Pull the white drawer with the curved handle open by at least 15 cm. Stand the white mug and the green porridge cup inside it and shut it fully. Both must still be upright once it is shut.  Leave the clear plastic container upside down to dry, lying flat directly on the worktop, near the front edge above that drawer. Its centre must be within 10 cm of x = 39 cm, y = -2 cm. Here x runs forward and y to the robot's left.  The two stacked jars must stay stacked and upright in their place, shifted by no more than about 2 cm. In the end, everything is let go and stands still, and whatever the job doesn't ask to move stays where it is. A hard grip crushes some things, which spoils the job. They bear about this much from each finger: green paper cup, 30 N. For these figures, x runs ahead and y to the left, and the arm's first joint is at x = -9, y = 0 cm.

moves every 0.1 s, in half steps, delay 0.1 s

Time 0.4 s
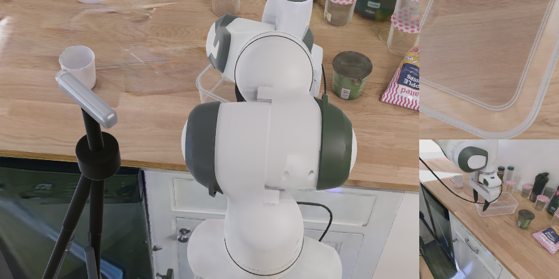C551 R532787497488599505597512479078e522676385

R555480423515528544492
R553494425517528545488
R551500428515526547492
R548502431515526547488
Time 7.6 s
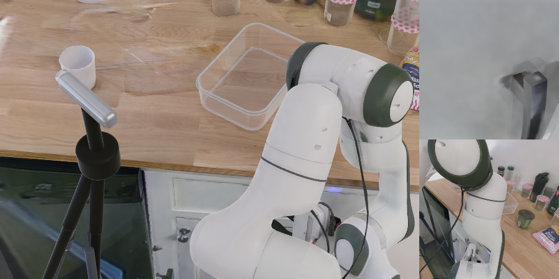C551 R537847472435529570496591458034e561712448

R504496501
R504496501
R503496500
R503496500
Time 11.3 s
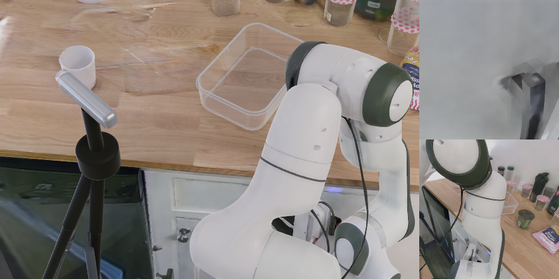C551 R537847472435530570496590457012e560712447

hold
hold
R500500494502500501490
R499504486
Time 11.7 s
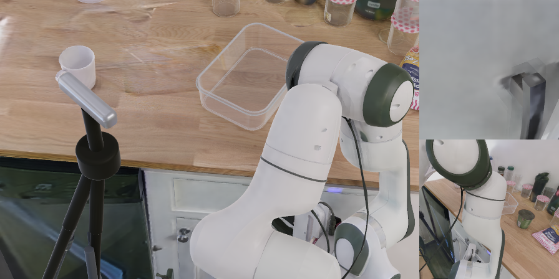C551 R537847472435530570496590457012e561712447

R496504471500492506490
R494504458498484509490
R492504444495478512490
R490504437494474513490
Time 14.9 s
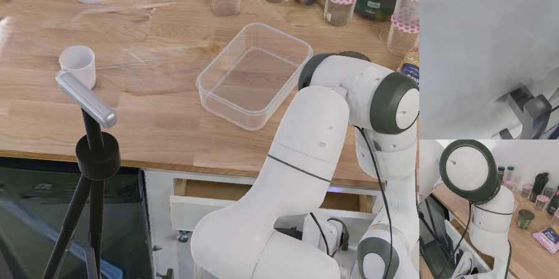C551 R534847455415521549495588452026e566720450

R508502509
R511502509503506497500
R511502509503506497500
R511502509503506497500
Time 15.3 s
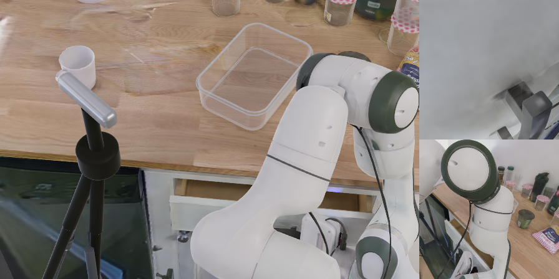C551 R534847455415521549495588452026e566720450

R510500506
R516492493506498484500
R522484480507494470500
R528468476509488458500
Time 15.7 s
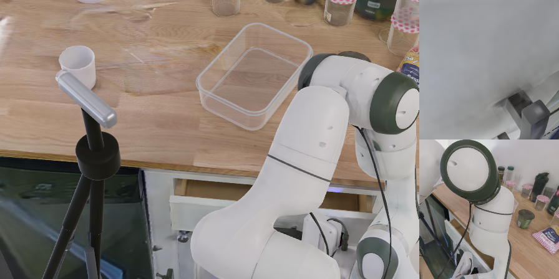C551 R536848455417525550499589454026e565717448

R531448476510486451500
R525432482508482447500
R521420491510480445500
R517412496511480447500
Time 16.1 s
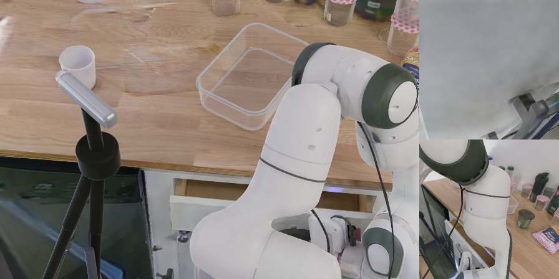C551 R543845453422540547520588458026e560707442

R518408497514480446500
R524402497514480446473
R531396495514482449473
R537396503514486449487
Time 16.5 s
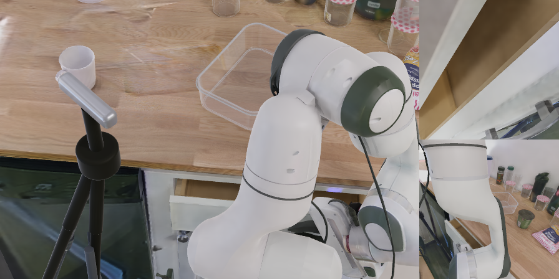C551 R551834451432561540552579466000e548687419

R539398512519488450500
R545420530520488449500
R549442544521488450500
R557468551517488449500
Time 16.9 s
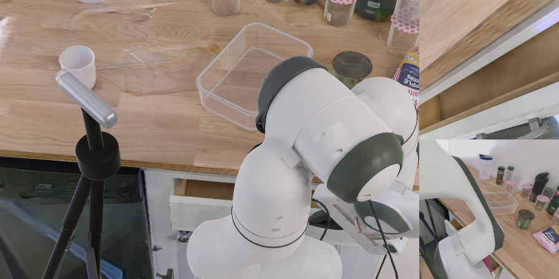C551 R560823454447574541573565477000e542678392

R562488550511484449500
R561504549509480450500
R560512550509480452500
R542522549507484464500
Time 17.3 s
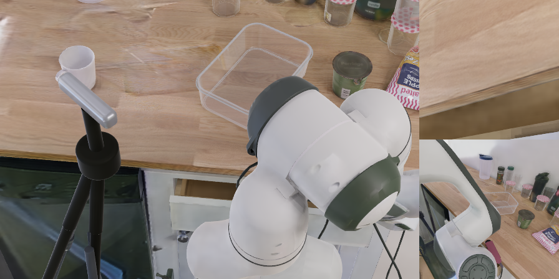C551 R570821461464583544587546484000e540678386

R525536542503488474500
R507550535500490484500
R500560528496492489500
R502556523494492492500
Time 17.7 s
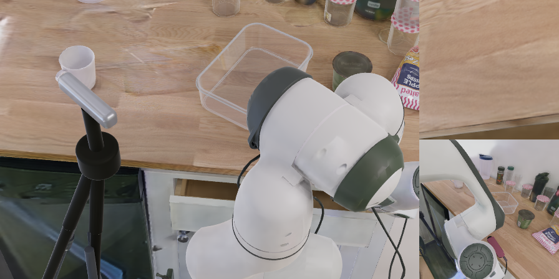C551 R571825467470583546591539488000e540678393

R504546517494494492500
R507530514497494495500
R505518512498494496500
R501508493494492500500
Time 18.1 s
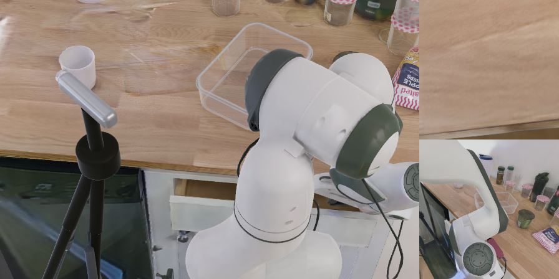C551 R571830467472585544592537488000e541679403

R495504475489488504500
R490502447481486507500
R486500420474484512500
R488500422480488512500
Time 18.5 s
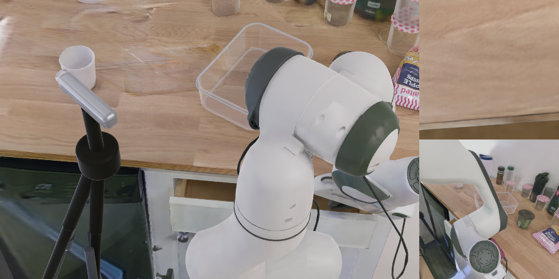C551 R571831464468588535592537491000e541679402

R485500406478490513500
R480500397474490515500
R480500412478490513500
R480500412478490513500
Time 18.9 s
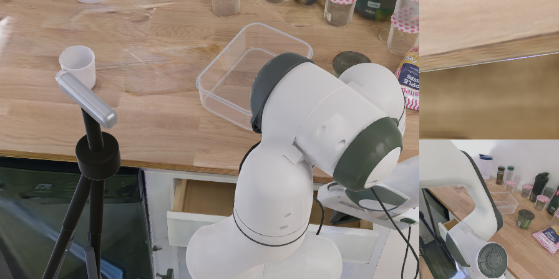C551 R571831453463590524591540491000e542678398

R477500418480490512500
R478498421478490513500
R481498439484494510500
R483498446487494510500
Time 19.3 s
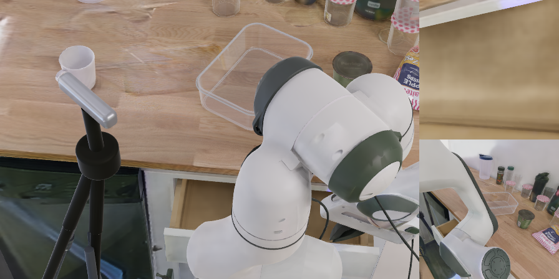C551 R570831443458590513590543491000e542678395

R482498453488494508500
R483496455488494508500
R484496457488494508500
R484496460488496508500
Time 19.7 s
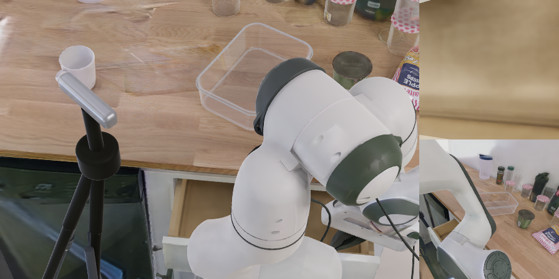C551 R569831437456589507589545491000e542678394

R484496463489496507500
R484496463489496507500
R484496463491496508500
R484496466491496508500
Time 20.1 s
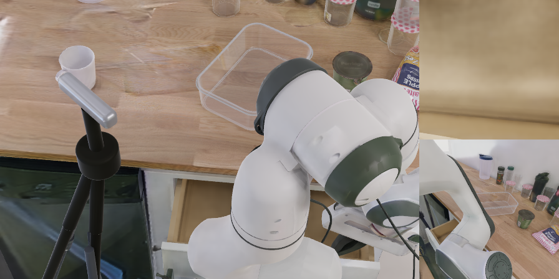C551 R569831434454589504588546490000e542678394

R486496473492496506500
R487496478493496505500
R487496481495498506500
R487496484496498505500
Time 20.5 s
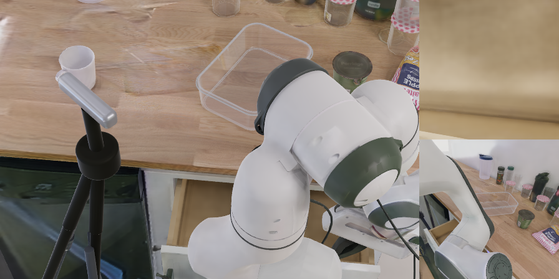C551 R568831433454589502588546490000e542678393

R487496484496498505500
R489496485496498505500
R491496489
R494496495
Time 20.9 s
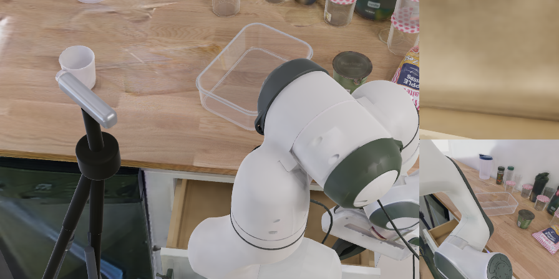C551 R567831431452588500587548491000e542678393

R496498499
hold
hold
hold
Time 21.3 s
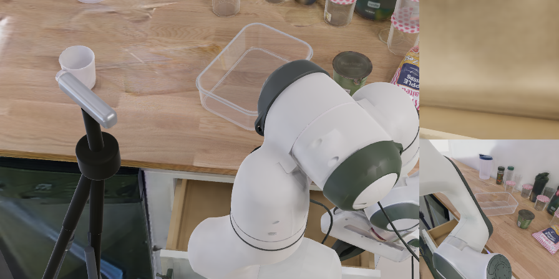C551 R566831431451587500587548490000e542678392

hold
R503500503
R503500503
R503500503
R505500504
R503500503
R505500504
R503500503
R503500503
R503500503
R505500504
R503500503
R504500501
R507460519
R509418536
R507384560504502495514
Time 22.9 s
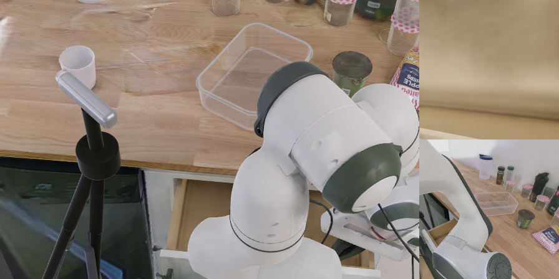C551 R567829432452588498588547490000e540678388

R502364578510506495507
R498364590515508489508
R494370594517510486500
R491378594517510483511
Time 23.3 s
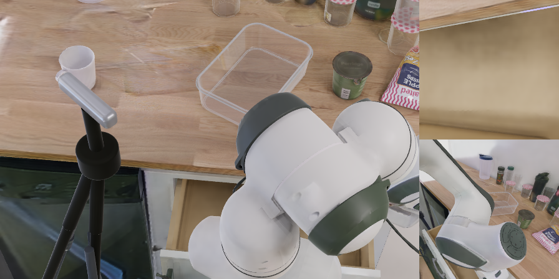C551 R569812443457590505590543489009e534678375

R490384596518510481508
R491388594517510480512
R493394599517510480509
R496412598517510480515
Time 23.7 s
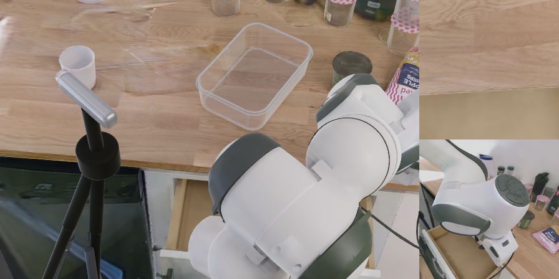C551 R570793460470594517594532487025e526681362

R498432598517510483511
R499450594516510484506
R500466599516510484514
R502474603516510484514
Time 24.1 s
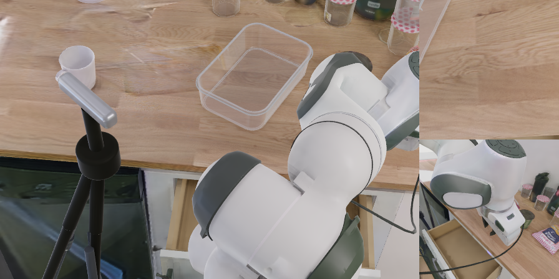C551 R573782472483595528596522483042e524682360

R502480606516508484507
R505490609516508484514
R507500613513508485513
R508508614513508485507
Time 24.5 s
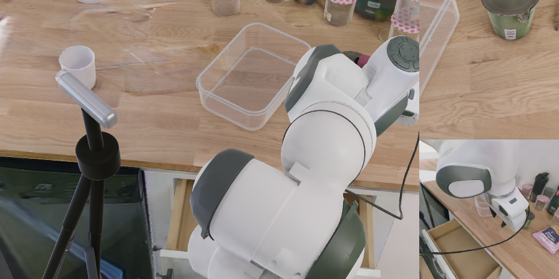C551 R575777485495592539597514479061e524681363

R508516617510508485521
R510524618510508485521
R510530613508506488511
R503532589504504493500
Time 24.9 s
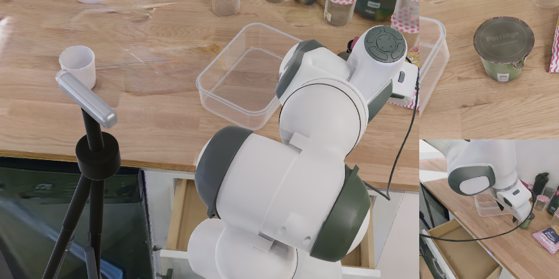C551 R578776499507589546596506474081e526678372

R502534578502502494500
R500532571504502495500
R500530565503502497500
R497530560503502497500
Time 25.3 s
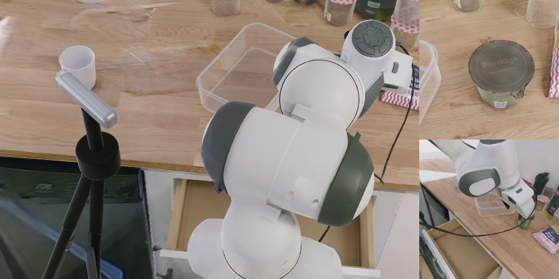C551 R580777508512586549596502472081e528677381

R495530553
R493530549498500499500
R492530543498500499500
R492528540
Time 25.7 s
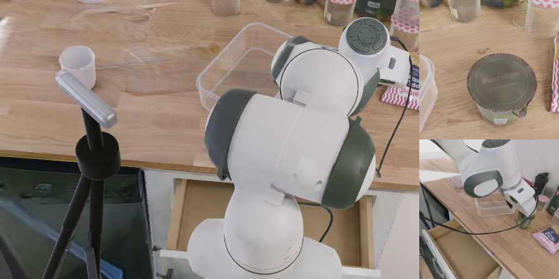C551 R581777513515585551595501470081e529676386

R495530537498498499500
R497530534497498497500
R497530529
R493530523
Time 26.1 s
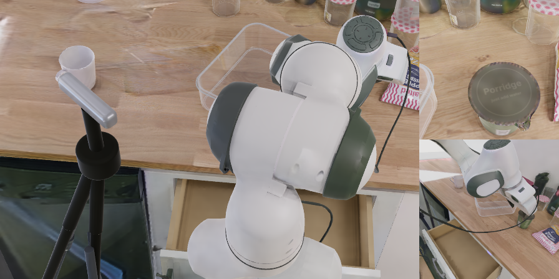C551 R581778516516584552595501469081e529676389

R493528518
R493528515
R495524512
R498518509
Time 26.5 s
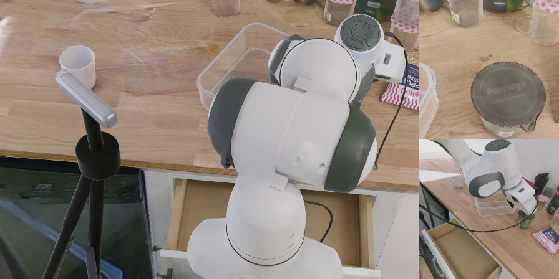C551 R580780517515585551596500470081e530676392

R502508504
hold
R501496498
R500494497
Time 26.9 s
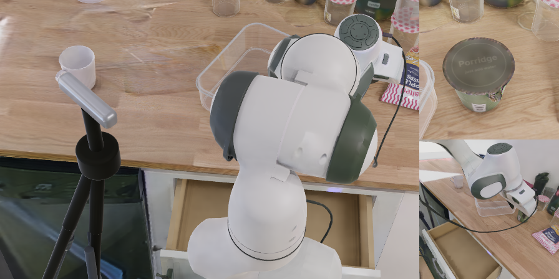C551 R581782518516585550596500470081e531676395

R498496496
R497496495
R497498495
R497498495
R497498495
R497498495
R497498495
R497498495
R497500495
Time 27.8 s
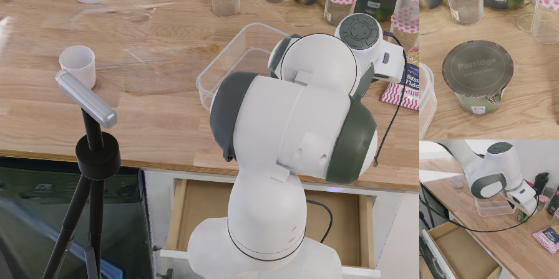C551 R581781519516585550596500470081e530676394

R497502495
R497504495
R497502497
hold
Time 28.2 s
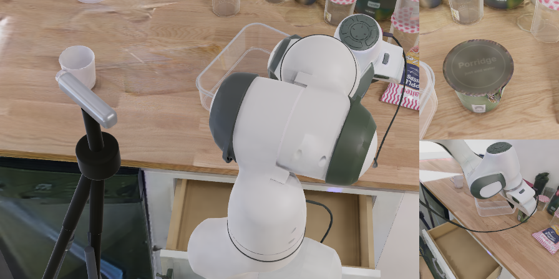C551 R580781518516585550596500470081e531676394

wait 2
R504500511500484500500
R508500522500466500500
R511500533502454501500
R515498544500446503500
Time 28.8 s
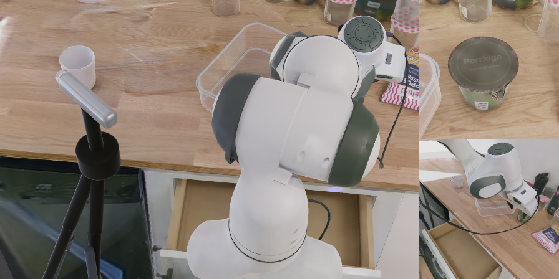C551 R580781518510585552598500482081e532677394

R517500554502444501500
R521502559500442500500
R521504559501450498500
R522506555500458497500
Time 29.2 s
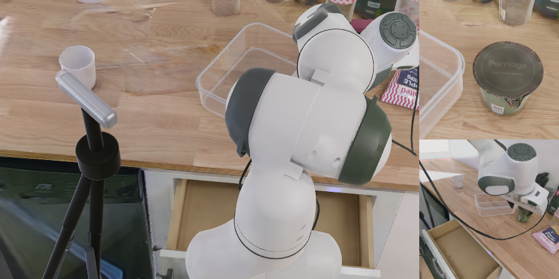C551 R581780521493585552599502510081e536677397

R517512548500472497500
R512518542500484497500
R508546543501494498500
R504570548
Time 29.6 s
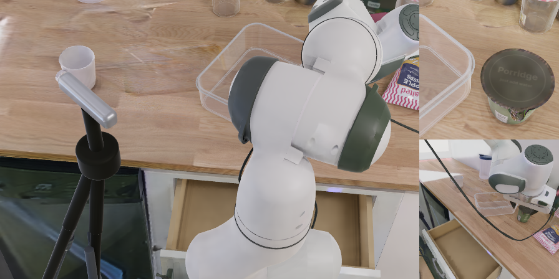C551 R582782525488585551598501522081e536678403

R507570545
R511582552
R515586557501502493500
R516574553501502493500
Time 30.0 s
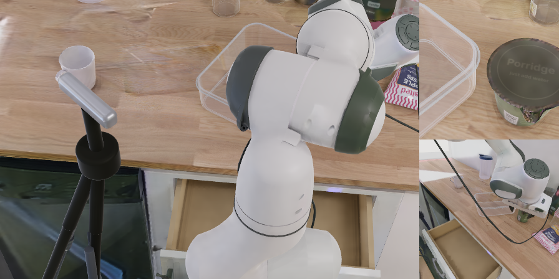C551 R580792528484584551597504523081e536680412

R516572555501502490500
R515566557501502490500
R516554553502502491500
R514542554501504493500
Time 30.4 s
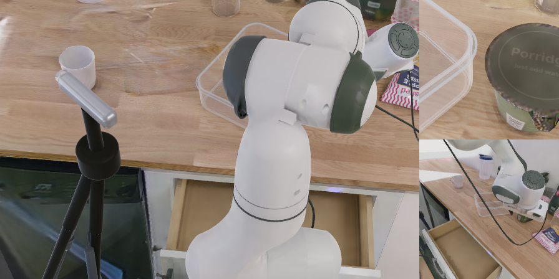C551 R579799532485585551597504524081e535683420

R516532553501504493500
R516524553502504491500
R515520544502504494500
R516518540502504494500
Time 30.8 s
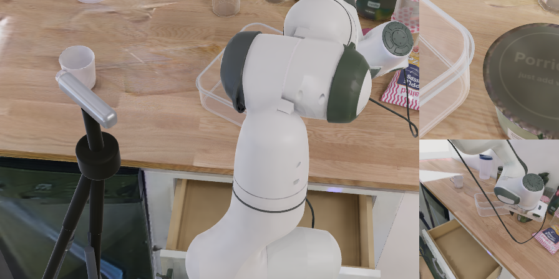C551 R578803537485585550597503524081e534685426

R516518537502504494500
R516518537502504494500
R512518539502504494500
R512518536502504494500
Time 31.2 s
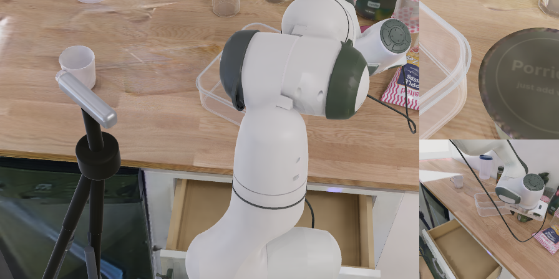C551 R578803540485585551597502524081e534686428

R511518533501504496500
R514516530501504496500
R515516526501506496500
R515514523501506496500
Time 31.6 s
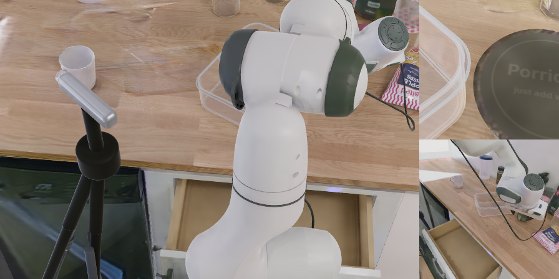C551 R578804542486585551597502525081e534687430

R514514520501506496495
R513514519501506496495
R513514519501506496492
R511514517500504497492
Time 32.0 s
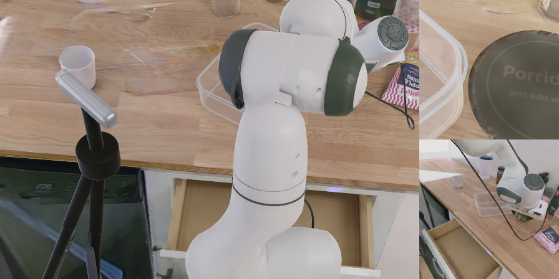C551 R579804543487585551597501524075e534688431

R508510512500504497492
R506506508501502498492
R503500503500502500493
R500496500500500500495
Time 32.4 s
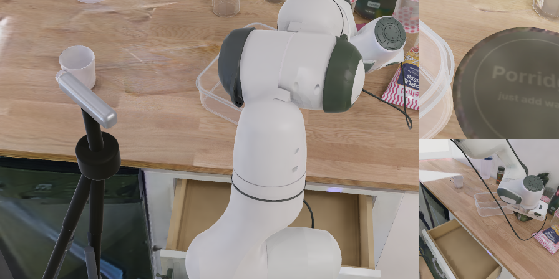C551 R580806545488585551598500522066e534689433

R500496497
R500496497
R500496497500500500507
R500496497
R500496497
R500496497
R500496497
R500496497
R500496497
R498496496
R498496496
R498496496
R498498496
R498500496
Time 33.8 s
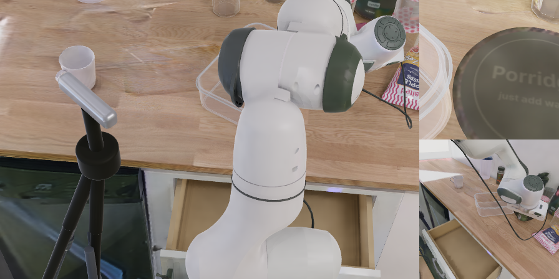C551 R580805545489585551598500522066e534689433

R498500496
R498502496
R498502496
R498502496
R498502496
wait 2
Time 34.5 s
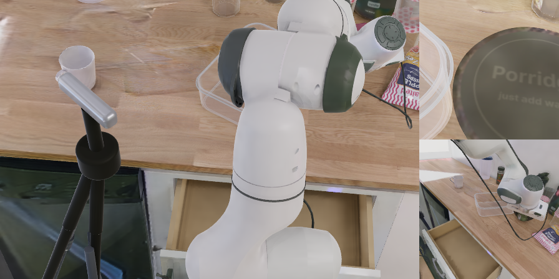C551 R580806544488585551598500522066e534689433

hold
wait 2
R500500500500500500517
R500500500500500500517
R500500500500500500510
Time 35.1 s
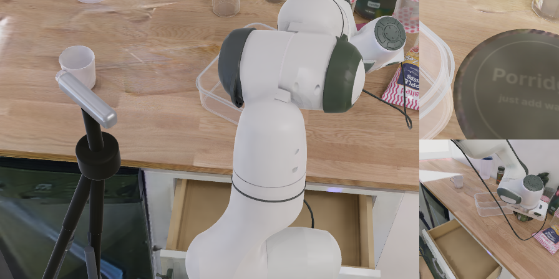C551 R580805544488585551598500522081e534689432

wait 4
R499502507
R497502513
R497502519
R495502525
R495502530
R497502529
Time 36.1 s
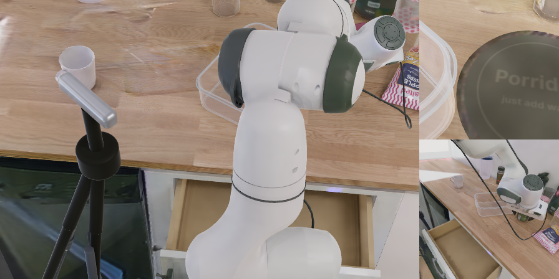C551 R579805545488585551598500522081e534689432

R499504526
R502506523
R503508521
R504508519
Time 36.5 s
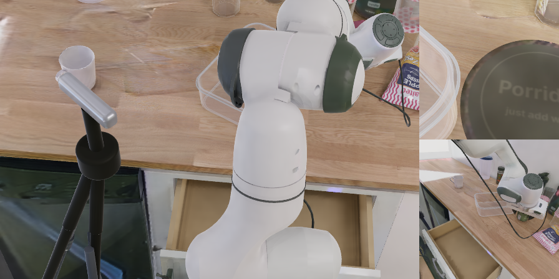C551 R578804546488585552598500522081e533689433

R503510518500500500495
R502510513500500500495
R501506508500500500492
R499502504500500500492
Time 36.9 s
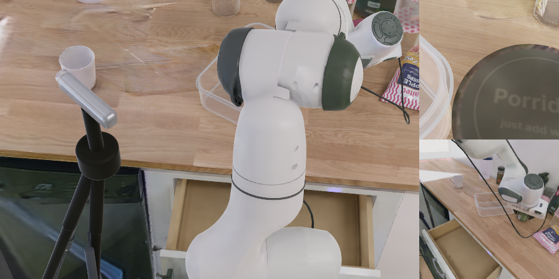C551 R579806548489585551598500522076e533690435

R499498502502500501492
R498498499502500501495
R498498499502500501495
R498498499502500501506
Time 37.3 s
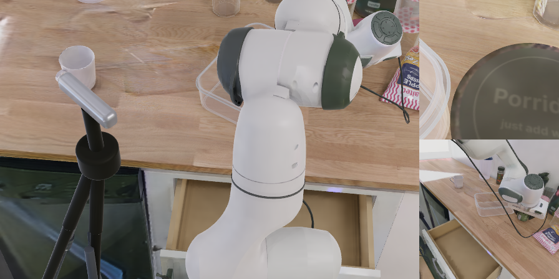C551 R579806548489585551598500522075e533690435

hold
hold
hold
hold
hold
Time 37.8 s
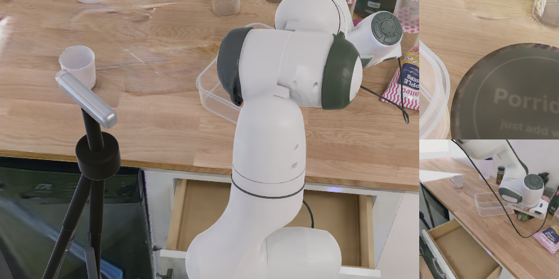C551 R579806548489585552598500521075e533690435

hold
hold
hold
hold
